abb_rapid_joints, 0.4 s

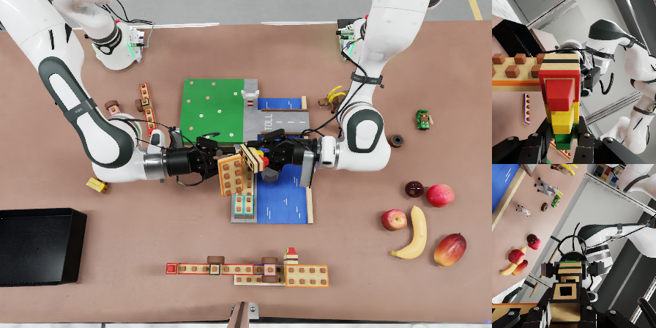R joints 2 35 26 -99 88 116 106, 566 -17 293, -13 99 -7, -51 -1 86, 32. L joints -42 30 22 -108 -106 97 76, 544 38 285, -9 -99 -7, -52 -1 85, 31. Camera 855 34 1047, -33 -1 -94, 0 100 -2
T_ROB_R: MoveAbsJ [2.2,35.1,25.8,-98.6,88.4,115.7,106.2], vmax, fine, tool0;
T_ROB_R: g_MoveTo 31.9;
T_ROB_L: MoveAbsJ [-41.8,30.1,21.6,-107.6,-105.9,96.5,76.1], vmax, fine, tool0;
T_ROB_L: g_MoveTo 31.4;

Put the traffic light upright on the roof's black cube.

T_ROB_R: g_MoveTo 0.3;
T_ROB_L: MoveAbsJ [-42.0,30.6,22.2,-107.2,-106.0,96.2,76.0], vmax, fine, tool0;
T_ROB_L: g_MoveTo 0.0;
